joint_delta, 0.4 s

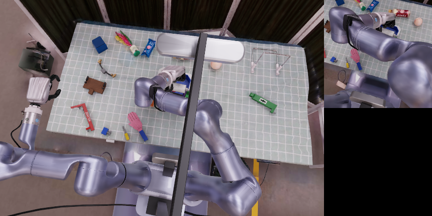R joints 132 -86 22 -56 88 84 -98, 396 26 259, -23 19 -95, 95 -15 -26, 35, tips -30 92 115, -47 120 137, -41 79 80, -55 82 68, -71 77 58. L joints -2 -47 -1 -89 86 88 -15, 320 500 284, 50 -42 -76, 85 6 52, 33, tips 10 99 123, 30 123 149, 33 77 94, 46 80 80, 63 78 73. Camera 20 15 1177, 28 4 -96, 14 -99 0

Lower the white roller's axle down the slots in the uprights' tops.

R495488495497493491513479t500500500i500500500m500500500 L500500500500500500500505t500500500i500500500l500500500
